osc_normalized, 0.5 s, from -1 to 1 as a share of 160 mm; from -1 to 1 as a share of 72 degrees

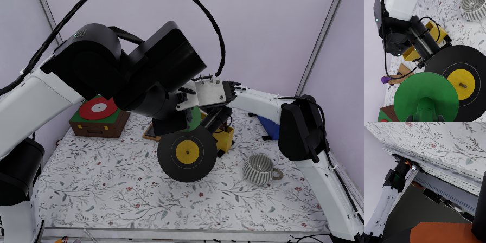R 270 6 159, -58 69 -43, -43 -71 -56, 20. L 184 5 378, 62 -36 -69, -78 -18 -60, 20. Camera -166 -6 654, 76 3 -65, 3 -100 -2

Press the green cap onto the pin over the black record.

[0.000, 0.000, 0.000, 0.000, 0.000, 0.000, 1.00, -0.194, -0.075, -0.500, 0.182, -0.022, -0.056, 1.00]
